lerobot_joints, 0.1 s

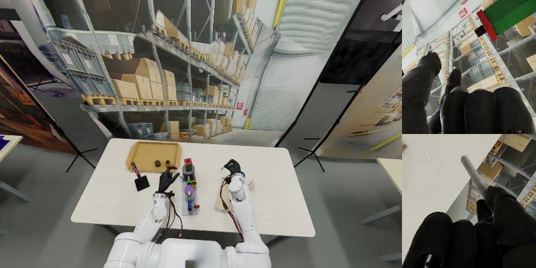R joints -81 -70 79 -104 -17 37 3, 572 -190 228, 69 71 -13, -64 69 35, 6, tips 21 -128 197, 18 -146 190, -3 -123 128, 10 -123 116, 29 -121 107. L joints 103 -67 -72 -106 19 -12 31, 465 124 285, 50 -81 31, 83 55 9, 26, tips -2 128 219, -3 159 203, -14 122 126, 0 125 114, 14 123 106. Camera -74 -20 1255, 66 1 -75, 5 -100 3
{"right_j1.pos": -81.1, "right_j2.pos": -70.4, "right_j3.pos": 79.0, "right_j4.pos": -104.2, "right_j5.pos": -17.5, "right_j6.pos": 37.1, "right_j7.pos": 3.0, "right_grip.pos": 7, "right_thumb_x.pos": 21.4, "right_thumb_y.pos": -128.4, "right_thumb_z.pos": 196.6, "right_index_x.pos": 18.4, "right_index_y.pos": -146.2, "right_index_z.pos": 190.2, "right_middle_x.pos": -3.3, "right_middle_y.pos": -123.2, "right_middle_z.pos": 128.0, "right_ring_x.pos": 9.8, "right_ring_y.pos": -123.2, "right_ring_z.pos": 116.2, "right_little_x.pos": 29.2, "right_little_y.pos": -121.0, "right_little_z.pos": 107.3, "left_j1.pos": 102.6, "left_j2.pos": -67.1, "left_j3.pos": -71.8, "left_j4.pos": -106.5, "left_j5.pos": 19.2, "left_j6.pos": -12.1, "left_j7.pos": 31.4, "left_grip.pos": 28, "left_thumb_x.pos": -1.7, "left_thumb_y.pos": 128.2, "left_thumb_z.pos": 219.3, "left_index_x.pos": -3.5, "left_index_y.pos": 158.7, "left_index_z.pos": 202.6, "left_middle_x.pos": -13.9, "left_middle_y.pos": 122.4, "left_middle_z.pos": 125.7, "left_ring_x.pos": -0.2, "left_ring_y.pos": 124.9, "left_ring_z.pos": 114.2, "left_little_x.pos": 14.3, "left_little_y.pos": 123.2, "left_little_z.pos": 105.6}

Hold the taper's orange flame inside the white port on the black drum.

{"right_j1.pos": -81.3, "right_j2.pos": -71.3, "right_j3.pos": 79.3, "right_j4.pos": -107.0, "right_j5.pos": -14.6, "right_j6.pos": 37.4, "right_j7.pos": 5.6, "right_grip.pos": 1, "right_thumb_x.pos": 21.4, "right_thumb_y.pos": -128.4, "right_thumb_z.pos": 196.6, "right_index_x.pos": 18.3, "right_index_y.pos": -146.2, "right_index_z.pos": 190.2, "right_middle_x.pos": -3.3, "right_middle_y.pos": -123.2, "right_middle_z.pos": 127.9, "right_ring_x.pos": 9.8, "right_ring_y.pos": -123.2, "right_ring_z.pos": 116.2, "right_little_x.pos": 29.2, "right_little_y.pos": -121.0, "right_little_z.pos": 107.3, "left_j1.pos": 99.8, "left_j2.pos": -71.4, "left_j3.pos": -68.9, "left_j4.pos": -101.5, "left_j5.pos": 21.3, "left_j6.pos": -17.6, "left_j7.pos": 35.6, "left_grip.pos": 29, "left_thumb_x.pos": -1.7, "left_thumb_y.pos": 128.2, "left_thumb_z.pos": 219.3, "left_index_x.pos": -3.5, "left_index_y.pos": 158.7, "left_index_z.pos": 202.6, "left_middle_x.pos": -13.9, "left_middle_y.pos": 122.4, "left_middle_z.pos": 125.7, "left_ring_x.pos": -0.2, "left_ring_y.pos": 124.9, "left_ring_z.pos": 114.2, "left_little_x.pos": 14.3, "left_little_y.pos": 123.2, "left_little_z.pos": 105.6}
